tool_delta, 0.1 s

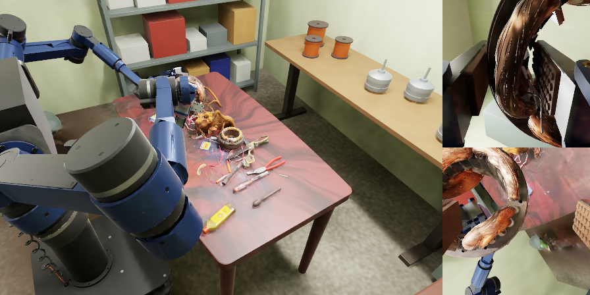R -117 541 806, -12 64 76, -30 70 -64, 75. L -125 501 915, 52 -44 -73, 16 89 -43, 28. Camera 918, 0 66 75, 100 0 0

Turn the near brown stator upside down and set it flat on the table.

R511497518503502493500 L500500500500500500472
